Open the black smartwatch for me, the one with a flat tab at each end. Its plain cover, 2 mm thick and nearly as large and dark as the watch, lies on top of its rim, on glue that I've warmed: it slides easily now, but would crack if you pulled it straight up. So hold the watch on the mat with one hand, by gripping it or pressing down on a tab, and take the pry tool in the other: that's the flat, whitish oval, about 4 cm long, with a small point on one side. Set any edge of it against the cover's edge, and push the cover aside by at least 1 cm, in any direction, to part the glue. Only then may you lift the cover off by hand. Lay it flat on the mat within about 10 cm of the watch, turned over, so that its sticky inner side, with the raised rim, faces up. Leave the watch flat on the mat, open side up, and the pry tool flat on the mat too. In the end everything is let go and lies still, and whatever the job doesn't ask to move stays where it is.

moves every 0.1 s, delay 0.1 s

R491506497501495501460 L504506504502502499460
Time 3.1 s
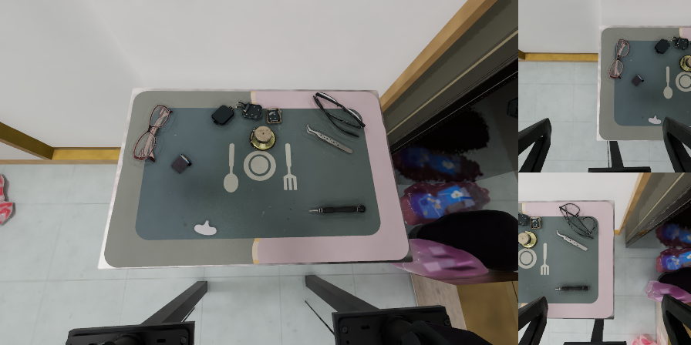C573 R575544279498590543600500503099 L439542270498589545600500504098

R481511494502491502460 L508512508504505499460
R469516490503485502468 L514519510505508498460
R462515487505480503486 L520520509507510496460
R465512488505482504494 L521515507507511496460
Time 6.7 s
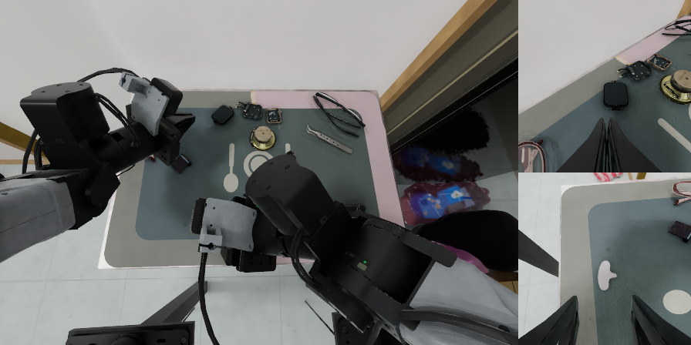C573 R488599254430571508509498600046 L473600306553550568579500438005

R493513493499496501500 L510512496499504499500
R494513492499496500500 L509512496499504499500
R496513493499497500500 L508510496499503499500
R496510494 L507508496499503499500
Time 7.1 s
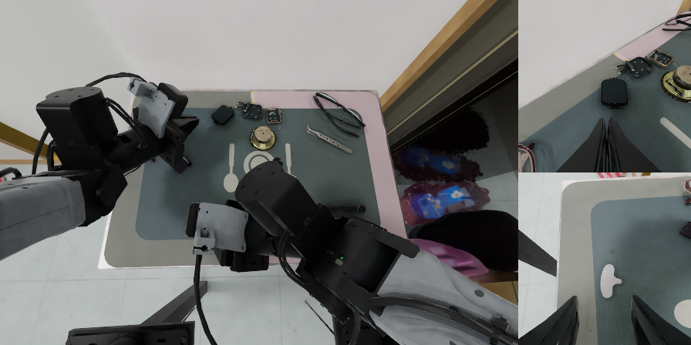C573 R485603253430571506506498600046 L474603306554550568578500438005

R497510494 L507508496499503499500
R496510494 L507509497
R496511495 L508509497
R498509495 L507507496
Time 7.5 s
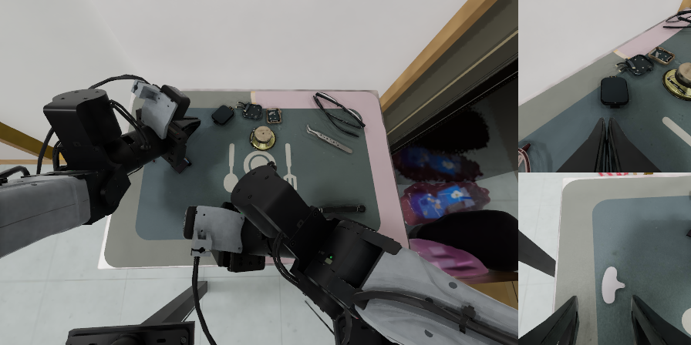C573 R484605253429570506505497600046 L474605306554550567578500437005

R500506496 L506505496
R500504496 L505504496
R500503496 L505504496
R500503496 L505504496
R500503496 L505503496
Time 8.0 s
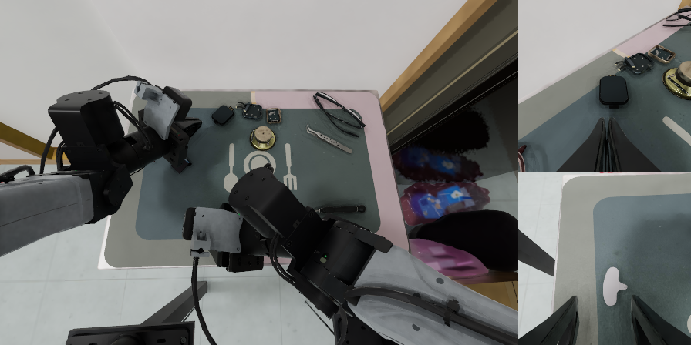C573 R483606253429571505505497600046 L475606307555550567578500437005

R500503497 L505503496
R500503497 L504502496
R500503497 L504501497
R500502497 L504501497
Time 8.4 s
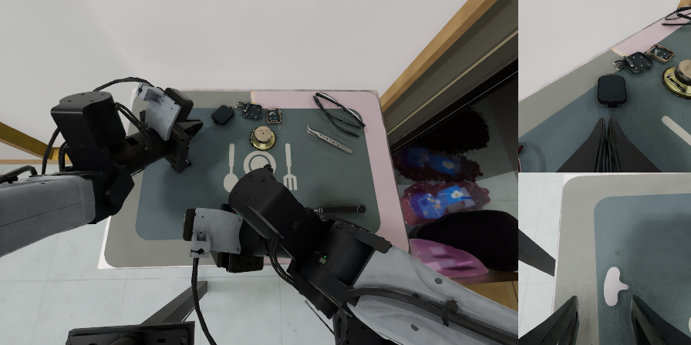C573 R483607252429571505504497600046 L475606306555550567577499436005

R501502497 L503501497
R501502498 L503501497
R500502498 L503501497
R500501498 L503501498
R500502498 L503501498
R500501498 L503501498
R500501498 L503500498
R500502498 L503500498
R500501498 L503500498
R500502498 L502500498
R500502498 L502500498
R500502498 L502500498
R500502498 L502500498
R500502498 L501500498
R501501498
hold
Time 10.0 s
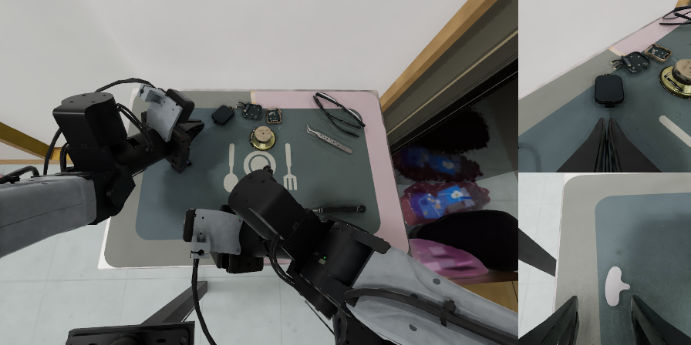C573 R483607252429571505504498600046 L476607306556550566577499436005

hold
hold
hold
hold
hold
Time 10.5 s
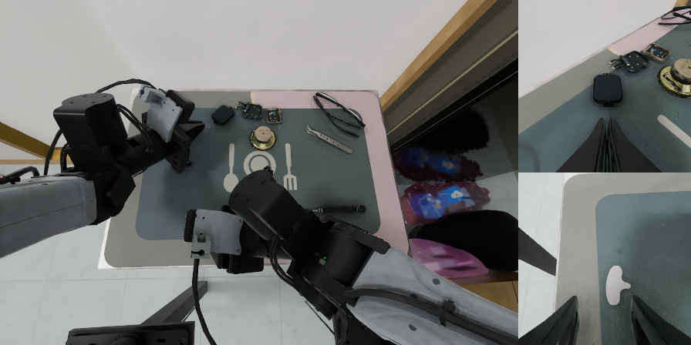C573 R484607252429571505504498600046 L476607305556550566576499436005

hold
R500501501500500502500 L501500502501500500540
R499503502500500504500 L502500503501499500540
R499506502499500506500 L504502504500499500537
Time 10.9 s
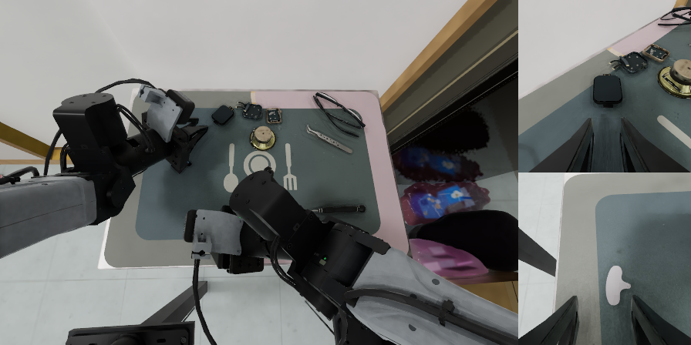C573 R483607252429570505505497600046 L476606306557549566576499435035

R500509501498500507500 L505504505499499500518
R502510501497500506500 L503505506499498500509
R503509501497500506500 L502502508
R502508502497499507500 L502501510
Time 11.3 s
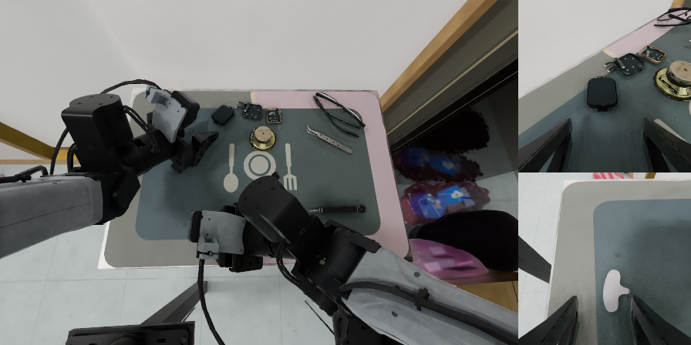C573 R483609253423564507505496600046 L478607306558549565575498434062

R502508501497499506500 L501500511501497501500
R502507500497499504500 L502499513501497501500
R501504499497499502500 L502498515502496501500
L501497515502497501500
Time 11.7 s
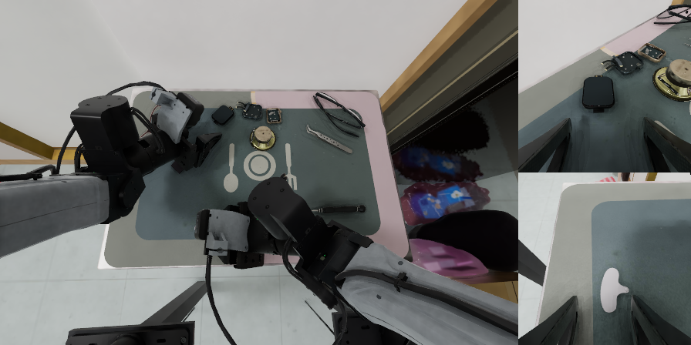C573 R483611253420559506505497600046 L480609306558550565575498434062

R500501501 L501497516502496500500
R500502502 L501496517502496500500
R500501502 L501496515502497500500
R500501502 L501496515502497501500
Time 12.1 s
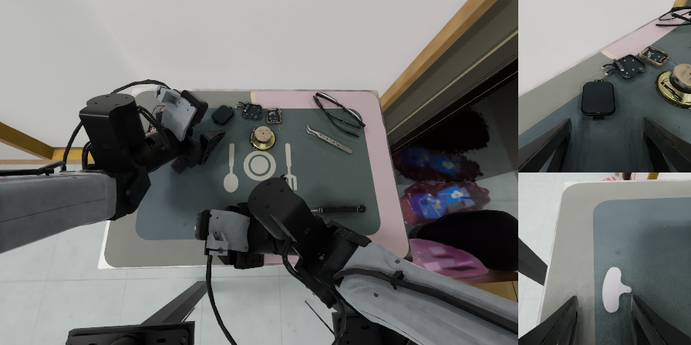C573 R483612253420559505504498600046 L481609307558549565576498435062

R499501502 L501496515502497501500
R499502502 L501496514502497501500
R499502502 L500496514502497501500
R499502502 L498495513502497501500
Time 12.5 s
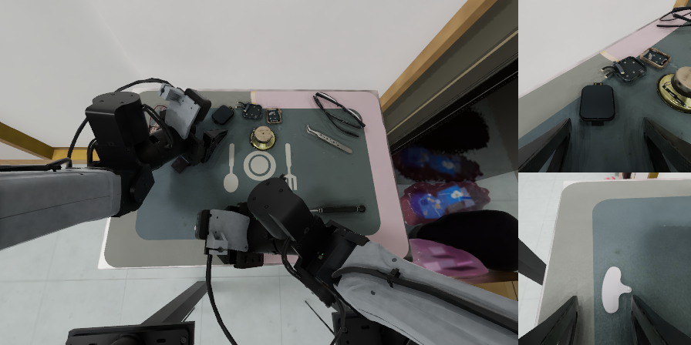C573 R483612253420559505505498600046 L482610308557549565576497435062

R499501502 L498495512502497501500
R499501501 L498495511502497501500
R498501501 L498495511502497501500
R499502501 L498495511502497501500
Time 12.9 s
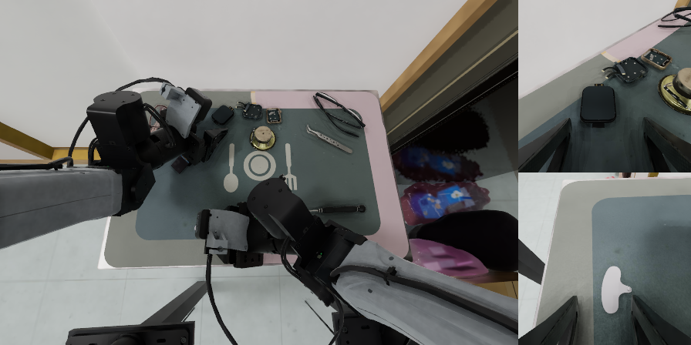C573 R482613253420559505505498600046 L482610309557550566576498435062

R499503501 L498495511502497500500
R499503501 L498495511502497500500
R499503501 L498495510502498501500
R500504501 L498496510502498501500
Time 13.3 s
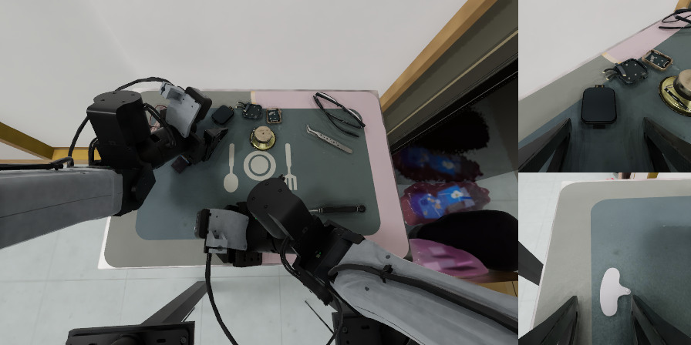C573 R482613253419559505505498600046 L482609309557549566577498436062

R500504501 L498496510502498501500
R500504502 L498496510502498501500
R501504501 L498496510502498501500
R501504501 L498496510502498501500
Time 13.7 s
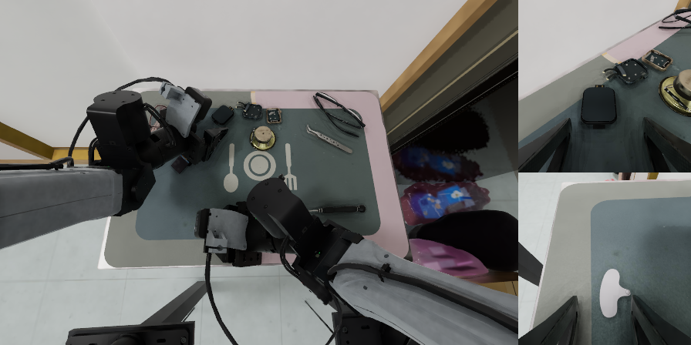C573 R482613253419558505505498600046 L482609309557549566577497436062

R501504502 L498496510502498501500
R501504502 L498496508
R501504501 L498498505
R501504501 L499499503
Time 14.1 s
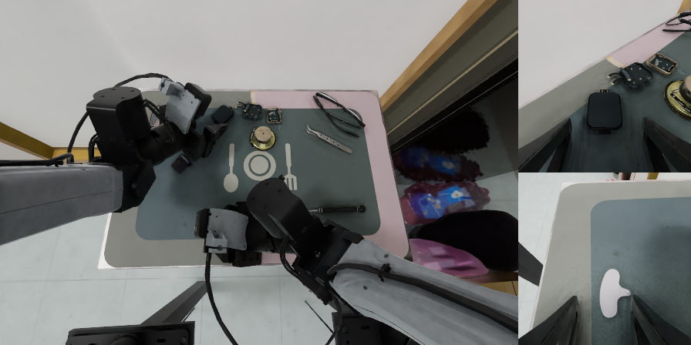C573 R482613253419558505505498600046 L482609311556549567577499437062

R501504501 L499500502
R501504502
R501504501
R501504501 L500499502
R501504501 L500499502
R501504501
R501504501
R501504501
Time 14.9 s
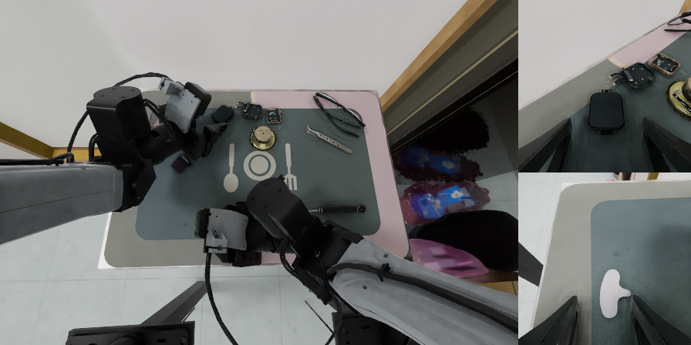C573 R482613253419558505505498600046 L482609311555549568578499437062

R501504501
R501504501
R501504501
R501504501
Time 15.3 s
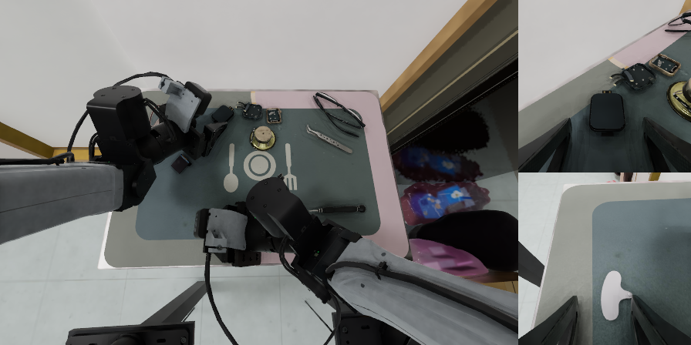C573 R481613253418557504504499600046 L482609312555549568578499437062

R502504501
R502502501500501499487 L500501500500500500493
R502501501500501498487 L501503501500500500493
R502501502500501498493 L502506502
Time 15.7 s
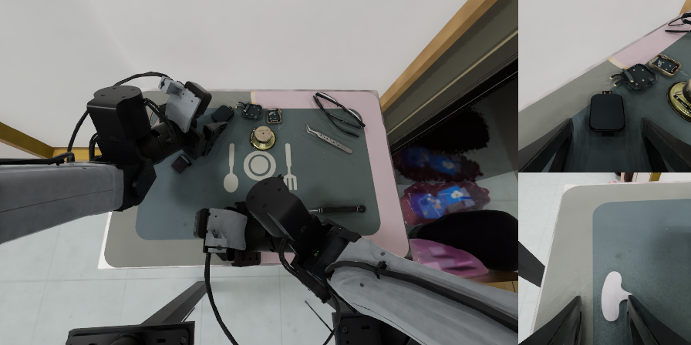C573 R481613253418557504504499600037 L482609312555548568578499437058

R502500503 L502508502
R502500503 L501507501
R502500504 L501506501
R502500504 L502506502
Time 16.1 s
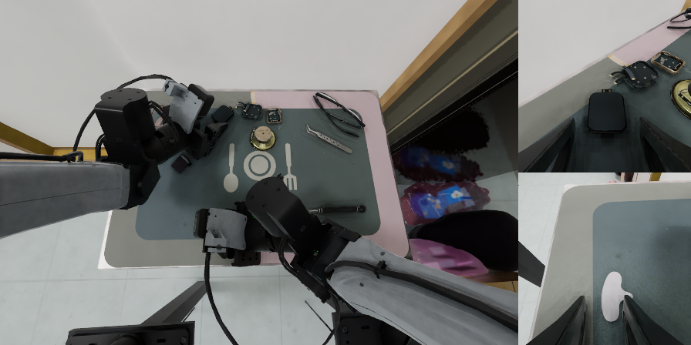C573 R481613253418557504504499600033 L483611312555548568578499437056

R503500504 L502505502
R503500505 L501505501
R503500505 L500503501
R503499505 L500502501
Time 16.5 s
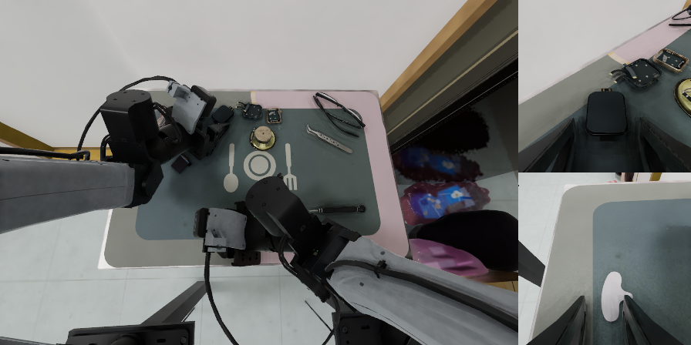C573 R481613253418558503503499600033 L483612313555548568578499437056

R503499505 L500502500
R503500505 L501503500
R503500505 L501503500
R503501505 L501503500
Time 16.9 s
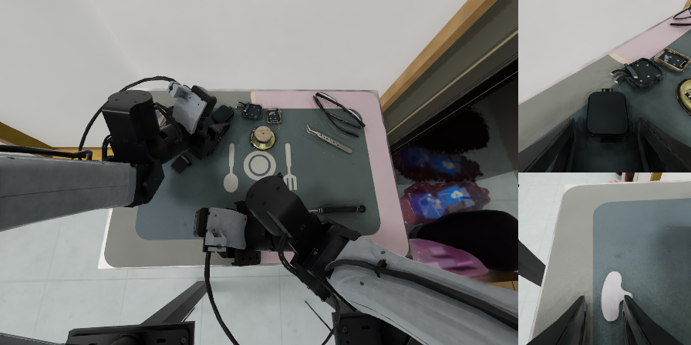C573 R481613253418558503503499600033 L483613313555548568578499437056

R503501505 L500503501
R503502505 L500502501
R503503505 L500503501
R503503505 L500503500
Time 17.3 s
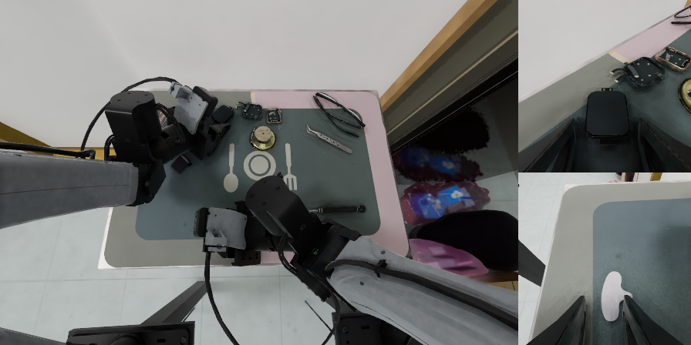C573 R481613253418558503503499600033 L484614314555548568578499437056

R503503505 L500503500
R503503505 L500504499
R503503505 L501505499
R503503504 L501505499
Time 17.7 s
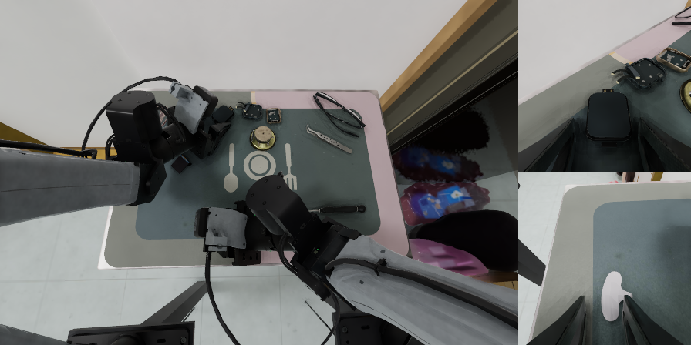C573 R481613253418557502503500600033 L484614314555548568578500437056

R503503504 L500506499
R502502504 L500507499
R502502504 L500507498
R502502504 L500507497
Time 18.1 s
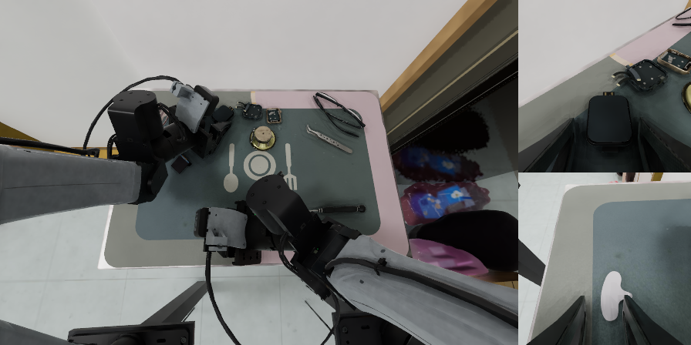C573 R481613253418557502503499600033 L484614315556547569578500437056

R502502504 L499507497
R502502504 L499507497
R502502503 L499507496
R502502503 L499507496
R502502503 L499507496
R502502503 L499507496
R502502503 L499507496
R502502503 L499507496
R502502502 L499507496
R501502502 L499507496
R501502502 L500507496
R502502502 L499507496
R502502502 L499507496
R502502502 L499507496
R501502502 L499507496
R501502502 L499507496
R500500500500500500500 L500500500500500500500
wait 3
R500500501 L500500499500500500495
R501501502 L499500498500500500495
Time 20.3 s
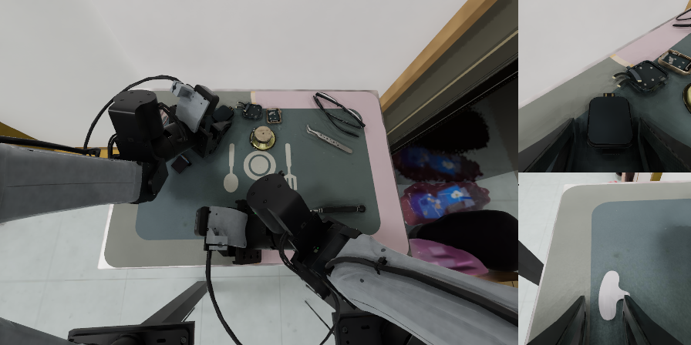C573 R481613254418557503503499600033 L484614315556547569578500437055

R501501503 L499500498
R501501502 L498500497
L498500497
L499500497
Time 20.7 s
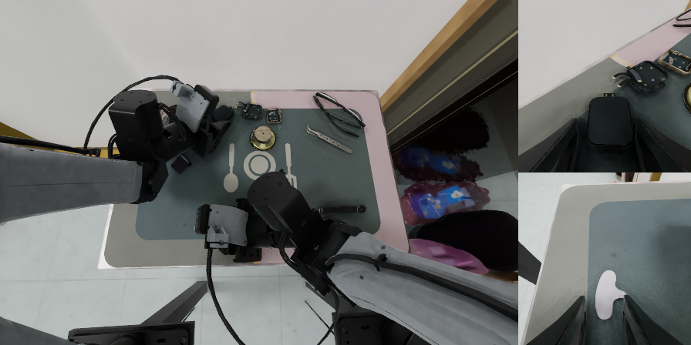C573 R481613254418557503503499600033 L484614315556547569578500437052

R501501501500500500495 L498500497500500500495
R501501501500500500495 L498500497500500500495
R501501500500500500490 L498500497500500500490
R501501499500500499490 L498500497500500500490
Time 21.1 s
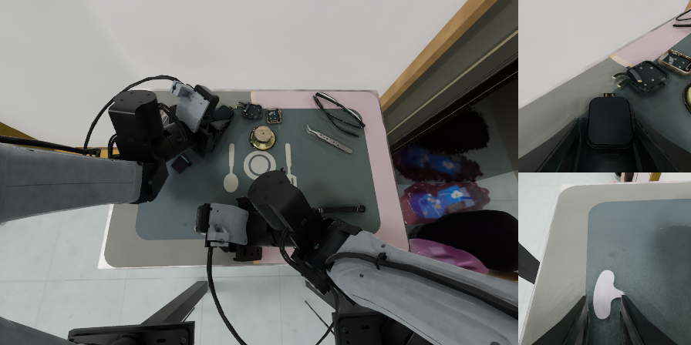C573 R482613255418557503503499600027 L484614315556546569578501437045

R501502498500500499490 L498500497500500500490
R500501499500500500490 L499500497499500500490
R500501499500500500491 L500500497499500500490
R501502499500500499493 L500500497499500500495
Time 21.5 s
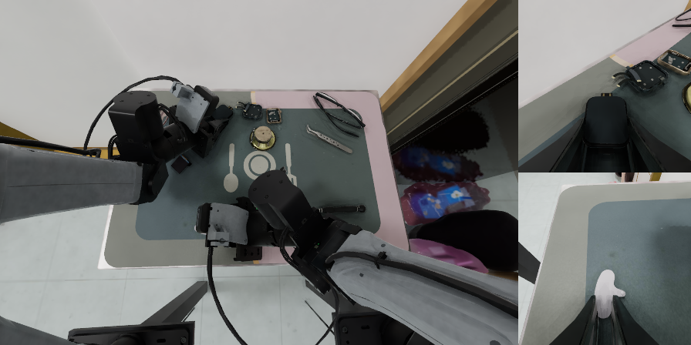C573 R482613255418557503503499600015 L484614315556546569578501437037

R501502499500500499495 L499500497499500500495
R501501499500500499495 L499500498500500500495
R500501499500500499505 L499500497499500500505
L500500497
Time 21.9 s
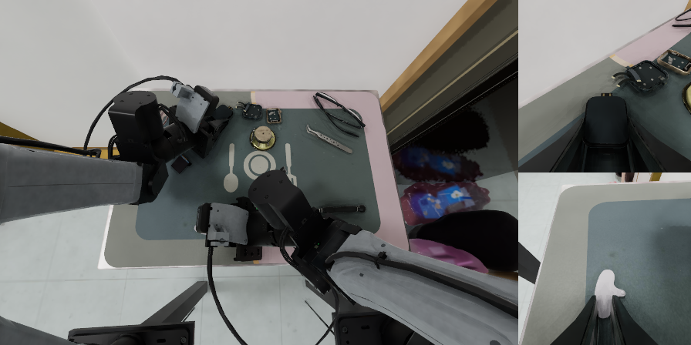C573 R482613255418557503503499600014 L484614315556546569578501437037

L500500497
L500500498
L499500498
L499500498
L499500498
L500500497
L500500497
L500500497
L500500498
L500500498
L500499498
L500499498
L500499498
L500499498
L500499498
L500499498
L500498499
L500498499
L500498499
L500498499
R503488502 L500499500
R506476505 L500500500
R511471518503501499500
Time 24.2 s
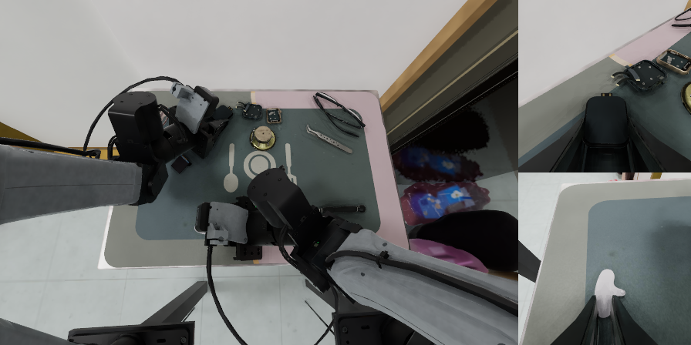C573 R483613255420559502503502600014 L484614315556546569578501437037

R509467531507501501500 L499500499
R505465539510501502500 L499501498
R502463542512499503500 L499501497
R501464544513499503500 L499501497
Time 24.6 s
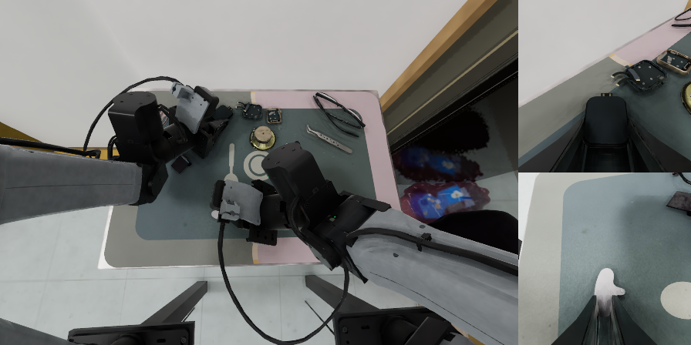C573 R490612263426567504510505599013 L484614315556546569578501437037

R501466545513498503500 L498501496
R503471544512498501500 L498501496
R504477544511498500500 L498501496
R504479543511498500500 L497501497
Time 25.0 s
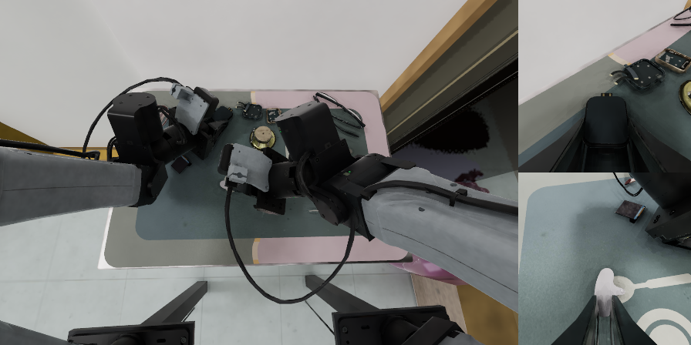C573 R494606277429570511514498599013 L484614314556547569578500437037

R502479544511498500500 L497502497
R501480545510498500500 L497501497
R500480546510499500500 L497501497
R497482546509498501500 L496501497
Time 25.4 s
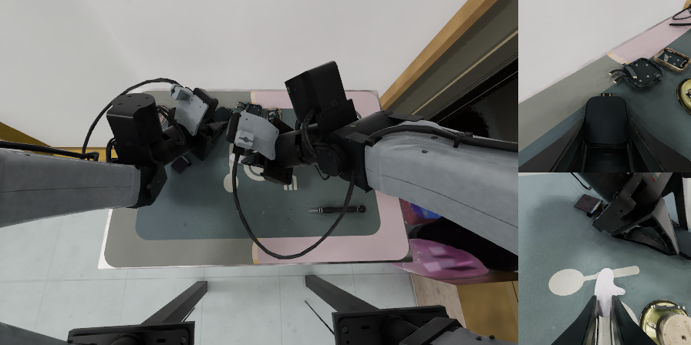C573 R498605291433573516516493598013 L484614313556547569577500437037

R494483547508498502500 L496501497
R493483546507497502500 L496501497
R490485544507497503500 L496501498
R487485542507497504500 L496502499
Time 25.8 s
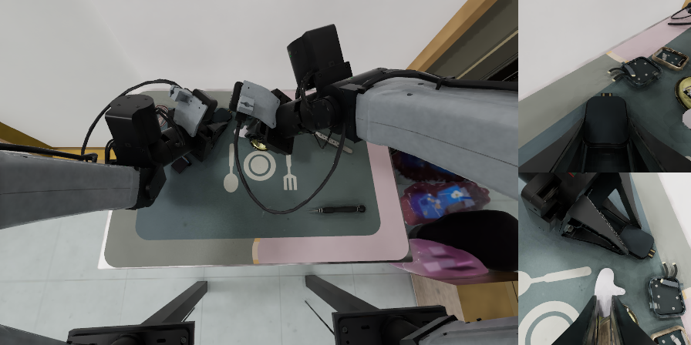C573 R499606305436575518517491598013 L484614313556547568577500436037

R487485532506497504500 L497501499
R487487526505496504500 L497501499
R486486523505496504500 L497501499
R486486522505497505500 L497501499
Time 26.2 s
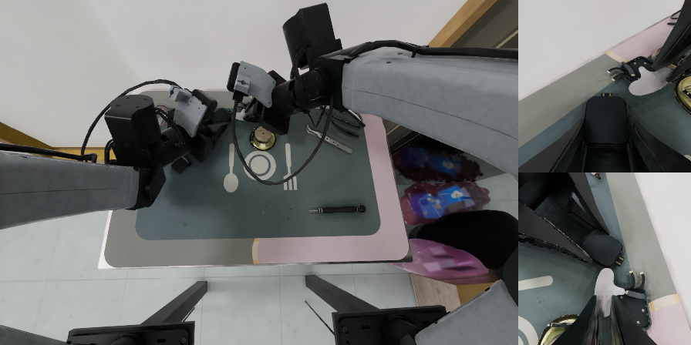C573 R498607315437575519517489598013 L484614313556547568577500436037

R488485514505497505500 L497501499
R488486510504497505500 L497501499
R487487509504497505500 L497502499
R486488510504497505500 L497501499
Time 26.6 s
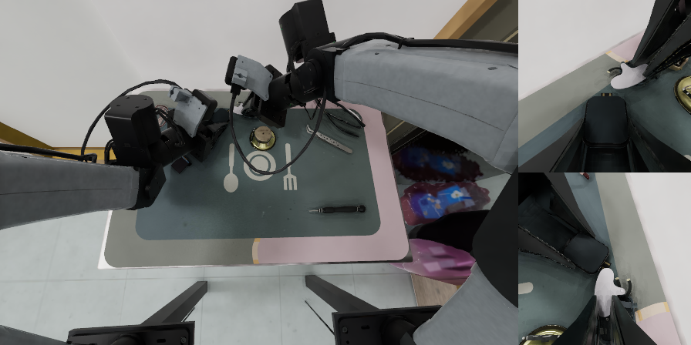C573 R497608319437575520517489598013 L484614313556547568577500436037

R485490507504497505500 L497501499
R484489506504497505500 L497502499
R484486505505497505500 L497501499
R484485506505497505500 L497501499
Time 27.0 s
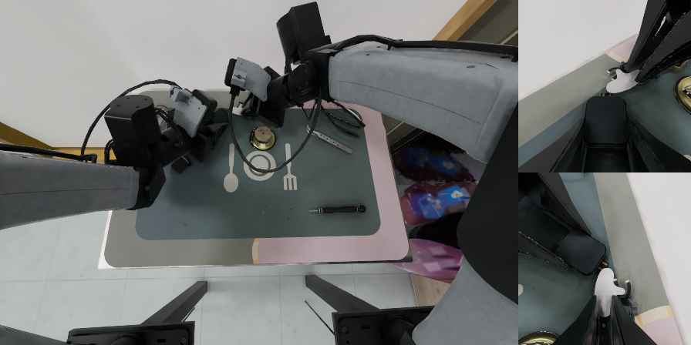C573 R497611320437575519517490598013 L484614313556547568577500436037

R485485506505497505500 L497501499
R485485505505497505500 L497501500
R485485504505497505500 L497501499
R486485504504497505500 L497501499
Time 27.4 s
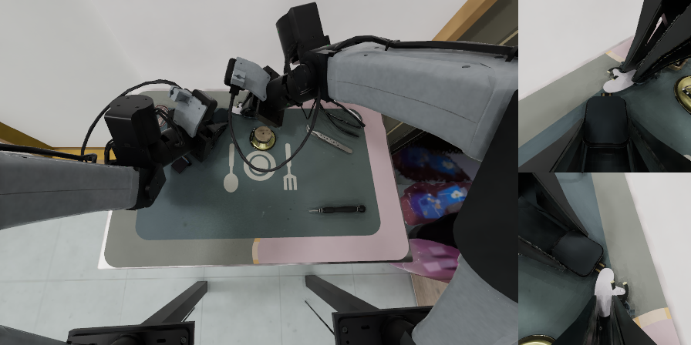C573 R496611320437575520517489598013 L484614313556547568577500436037

R486485503504497505500 L497502499
R486485503504497505500 L497501499
R486485503504497505500 L497502499
R486485502504497505500 L497501500
R486485503504497505500 L497501500
R488486501503498504500 L497501500
